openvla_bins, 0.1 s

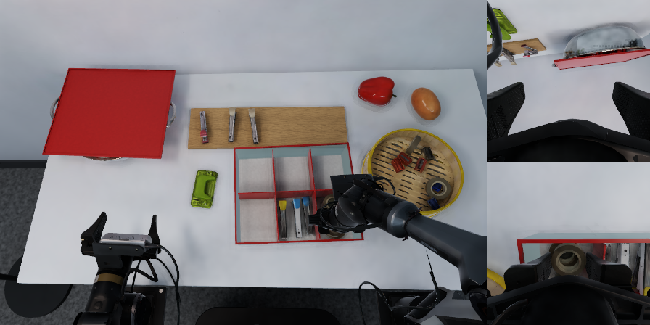R 213 146 809, 4 37 93, -100 4 3, 48. L -243 122 733, 1 -71 70, -100 -6 -5, 100. Camera 854, -5 -38 -92

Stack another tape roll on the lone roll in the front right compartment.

128 127 126 128 128 127 157 128 128 128 128 128 128 255
